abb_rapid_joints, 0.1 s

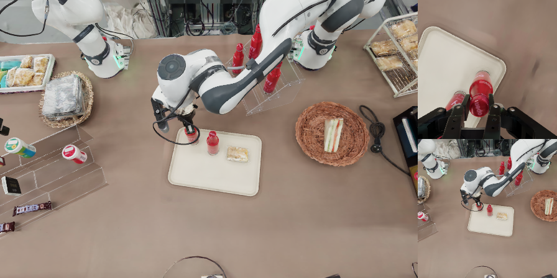R joints -33 46 -31 -71 21 111 9, 439 -596 179, -2 -1 -100, -95 -30 2, 29. Camera 806 -494 950, -37 -3 -93, 0 100 -4
MoveAbsJ [-32.8,46.1,-30.6,-70.6,20.9,110.7,8.8], vmax, fine, tool0;
g_MoveTo 28.5;

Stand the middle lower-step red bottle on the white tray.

MoveAbsJ [-34.2,47.2,-29.0,-68.2,21.7,109.5,8.9], vmax, fine, tool0;
g_MoveTo 0.2;
